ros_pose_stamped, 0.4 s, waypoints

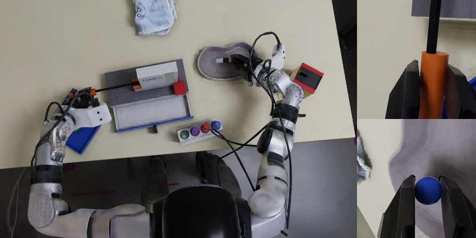R 413 -151 36, 61 50 -61, -55 -30 -78, 17. L 331 260 75, 69 -29 -66, -71 -10 -70, 18. Camera 114 31 921, 15 -1 -99, -7 -100 0
right_pose: {position: {x: 0.4125, y: -0.1512, z: 0.0360}, orientation: {x: -0.788, y: 0.433, z: -0.166, w: 0.406}}
right_gripper: {position: 0.0166}
left_pose: {position: {x: 0.3312, y: 0.2599, z: 0.0747}, orientation: {x: -0.636, y: 0.652, z: -0.379, w: 0.162}}
left_gripper: {position: 0.0179}

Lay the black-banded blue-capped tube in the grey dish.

right_pose: {position: {x: 0.4139, y: -0.1590, z: 0.0346}, orientation: {x: -0.790, y: 0.439, z: -0.172, w: 0.392}}
right_gripper: {position: 0.0000}
left_pose: {position: {x: 0.3312, y: 0.2599, z: 0.0746}, orientation: {x: -0.637, y: 0.652, z: -0.379, w: 0.162}}
left_gripper: {position: 0.0000}
